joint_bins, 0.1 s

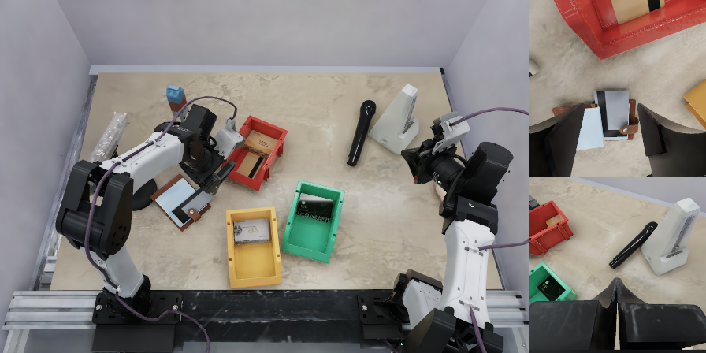R joints -26 50 37 -11 -48 -16, 298 -307 226, 87 41 -28, 42 -91 -2, 0. L joints -23 100 66 -40 8 22, 314 164 58, 22 -24 -94, -72 -69 1, 65. Camera -163 15 958, 48 0 -88, 0 -100 0

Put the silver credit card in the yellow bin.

128 128 128 128 128 128 0 128 128 128 128 128 128 190
